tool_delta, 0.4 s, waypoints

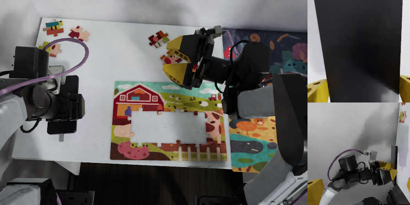R 62 551 341, -97 -2 25, -1 100 3, 94. L -204 670 256, 9 96 27, 99 -10 4, 74. Camera 730, 4 92 38, 100 -5 0

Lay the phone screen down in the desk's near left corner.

R496515498498500506501 L490481523509492511488
